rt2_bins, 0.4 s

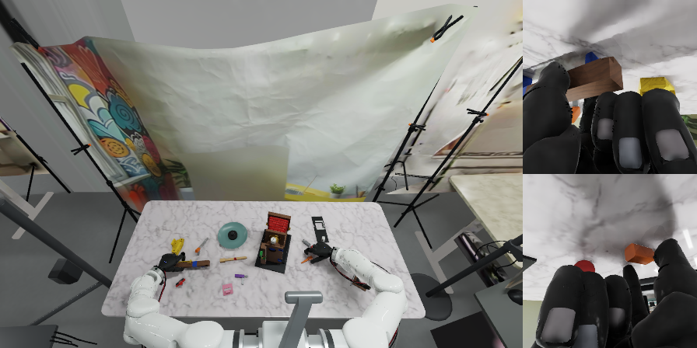R 483 -228 19, -29 65 -71, -91 -41 0, 34, tips 14 -132 210, 28 -162 198, 12 -122 113, 25 -126 115, 25 -115 98. L 443 491 31, 4 -58 -81, 100 7 0, 32, tips -16 145 192, -5 178 196, -9 130 109, -4 127 98, 8 126 85. Camera -88 66 1320, 69 -1 -73, -1 -100 1

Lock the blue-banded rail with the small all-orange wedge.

0 128 128 123 128 128 128 255 134 122 125 132 142 116 128 128 128 128 128 128 128 128 128 128 128 128 128 128 128 254 128 128 128 128 128 128 128 128 128 128 128 128 128 128 128
